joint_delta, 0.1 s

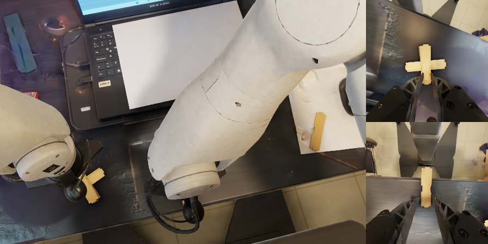R joints -158 101 124 -115 19 11 26, 220 8 22, 0 0 -100, 0 100 0, 35. L joints 154 73 -97 -114 -6 -1 -13, 300 215 17, 0 0 -100, -32 95 0, 20. Camera 102 39 817, 31 -7 -95, -23 -97 0

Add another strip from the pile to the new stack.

R509496506494502498504501 L495501499497499499498493
